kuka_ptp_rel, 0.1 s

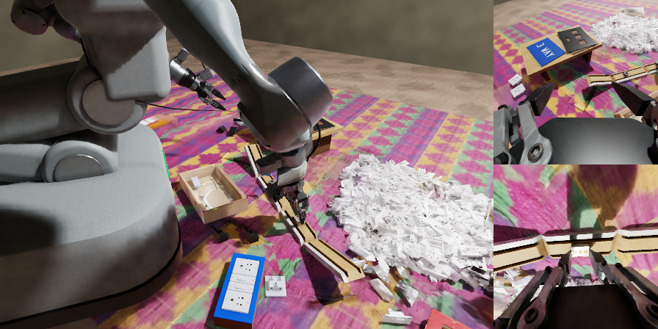R joints -25 56 -58 84 -70 18 -54, 386 -134 32, 21 0 -98, 0 100 0, 34. L joints 117 -61 -50 -114 -23 10 17, 303 343 218, 78 -20 -60, -26 -96 -3, 101. Camera -5 -793 663, 28 81 -51, 95 -32 0

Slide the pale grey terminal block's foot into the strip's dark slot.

R: PTP_REL {A1 -0.04, A2 0.04, A3 0.03, A4 -0.13, A5 -0.05, A6 0.06, A7 0.08}
R: GRIP(0.0)
